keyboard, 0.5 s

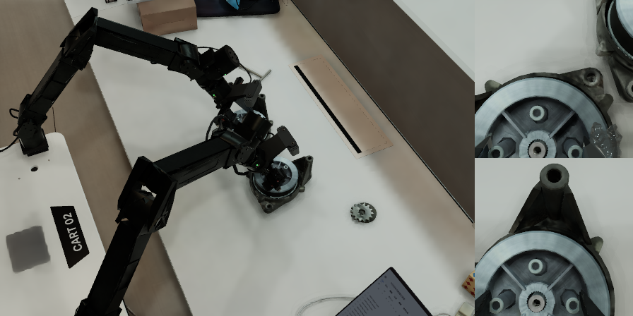R 90 1114 830, 53 80 28, 42 3 -91, 63. L 19 1113 995, 60 77 -21, -36 3 -93, 63. Camera 1182, 0 79 62, 100 0 0

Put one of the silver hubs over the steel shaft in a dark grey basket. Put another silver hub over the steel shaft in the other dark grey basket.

R> a2 w1 e6 x41 L> w2 e6 x41
